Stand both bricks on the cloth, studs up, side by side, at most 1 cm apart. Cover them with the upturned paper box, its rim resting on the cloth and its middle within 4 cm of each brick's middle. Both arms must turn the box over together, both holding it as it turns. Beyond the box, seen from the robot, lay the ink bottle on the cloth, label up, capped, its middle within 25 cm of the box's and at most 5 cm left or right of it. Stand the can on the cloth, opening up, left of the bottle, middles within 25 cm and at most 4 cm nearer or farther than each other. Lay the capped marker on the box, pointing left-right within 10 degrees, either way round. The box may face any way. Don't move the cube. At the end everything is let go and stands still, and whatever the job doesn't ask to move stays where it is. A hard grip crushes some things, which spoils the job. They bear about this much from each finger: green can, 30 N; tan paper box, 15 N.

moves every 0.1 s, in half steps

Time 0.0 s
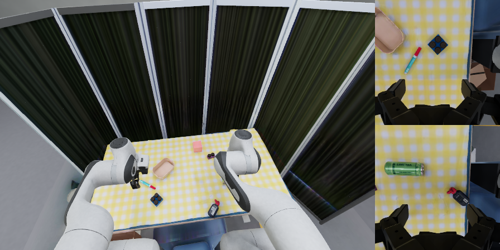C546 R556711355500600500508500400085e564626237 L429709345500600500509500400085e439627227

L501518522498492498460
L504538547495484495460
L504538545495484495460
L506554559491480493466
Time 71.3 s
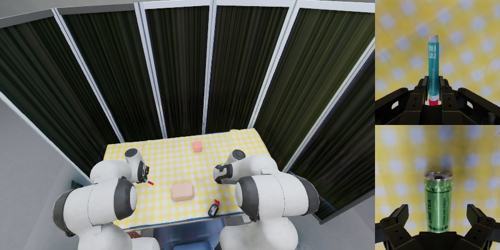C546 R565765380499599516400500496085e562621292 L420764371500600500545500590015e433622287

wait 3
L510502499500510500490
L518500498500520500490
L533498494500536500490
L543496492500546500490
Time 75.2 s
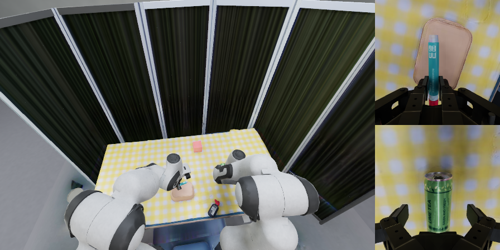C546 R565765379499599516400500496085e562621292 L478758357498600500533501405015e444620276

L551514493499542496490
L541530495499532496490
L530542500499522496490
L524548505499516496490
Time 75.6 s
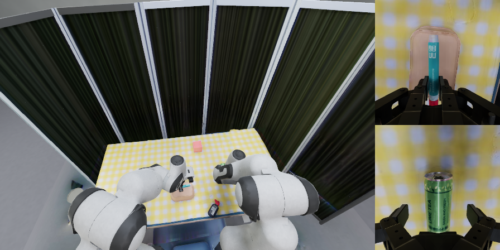C546 R565765379499599516400500496085e562621292 L482760356499600500518501402015e445620277

L520548505498512498490
L517536506498510498490
L517530506498508498490
L517524510501506496490
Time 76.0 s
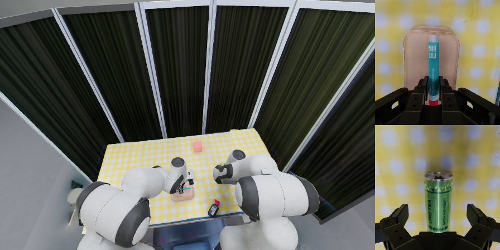C546 R565765379499599516400500496085e562621292 L483765355499600499515499401015e446621282

L517524512
L515526512
L513528510
L513524510
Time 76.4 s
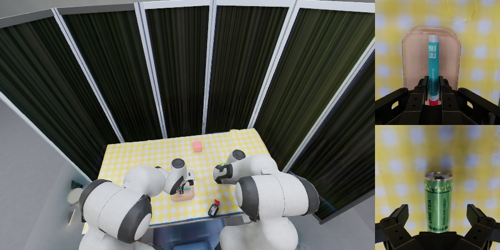C546 R565765379499599516400500496085e562621292 L483768355499600499514500401015e447622284

L511518509
L511512509
L511508511
L511506511
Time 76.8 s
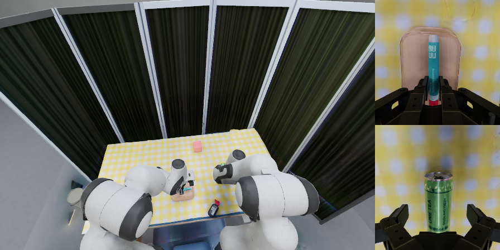C546 R565765379499599516400500496085e562621292 L483769355499600499514499401015e447623285

L511506511
L511506511
L509506509
L505504505
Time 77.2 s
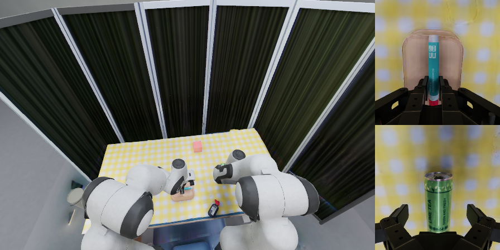C546 R565765380499599516400500496085e562621292 L484769356500600500513500401015e447623287

L502502502
hold
hold
hold
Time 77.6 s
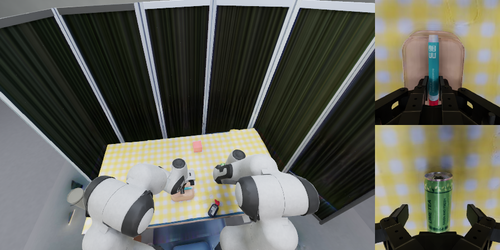C546 R565765379499599516400500496085e562621292 L485770356500600500513500401015e447623288

hold
hold
hold
L500498498500500500519
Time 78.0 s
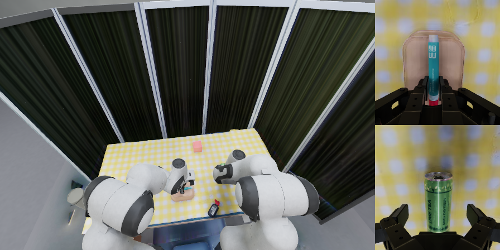C546 R565765379499599516400500496085e562621292 L485770356500600500513500401015e447623288

L500498498500500500519
L500498498500500500519
L500498498500500500510
hold
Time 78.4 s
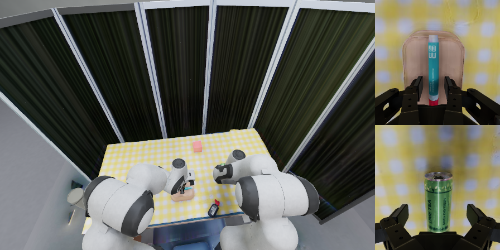C546 R565765379499599516400500496085e562621293 L485770356500600500513500401034e447623287

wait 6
R499526506 L498472498
R496552512 L498446498
R496582518 L498420488500486500500
R495608522 L497402477500474500500
R497598520 L497420477500476500500
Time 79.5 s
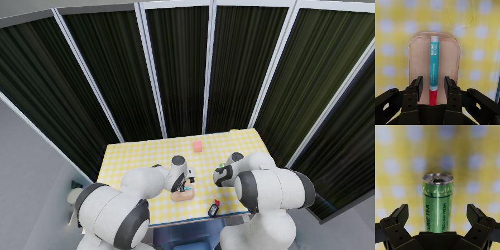C546 R564771380499598518400500495085e563623298 L485760356500600500517500401034e446621279

R499586522 L494438467500466500500
R499568526 L494458457498458500500
R498546528 L493476447498450500540
R497532526 L491484444498448500540
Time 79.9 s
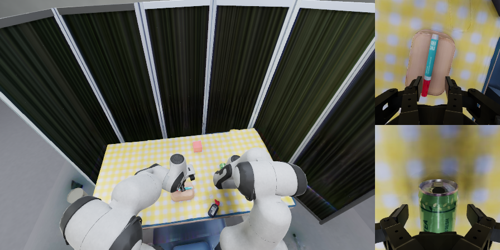C546 R564779380499599517400500495085e565627307 L484753353500600500534500406042e443619269

R497522522 L491486444498446500540
R498518518 L491486444498446500528
R500518516 L491486446500446500516
R500520516 L491486448500446500500
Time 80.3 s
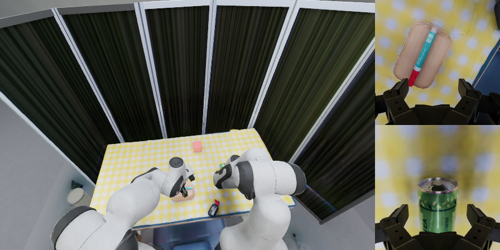C546 R564779381499599517400500495085e565628308 L484752347501600500553499415076e442619263

R498518514 L491486448500444502500
R498518512 L491486448500444502500
R499512508500502500469 L490486454500450500500
R499506504500502500469 L489488458500456500500
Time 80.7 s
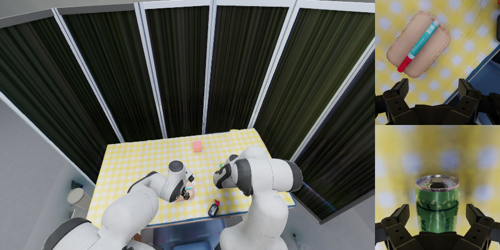C546 R564782383499599516400500496075e565629312 L483750340500600500574499432076e441619255

R500500500500500500471 L490492470500468500500
R500494498500500500486 L491496479500480500500
R500492498 L494498487500486500500
R500492498 L495500489500490500500
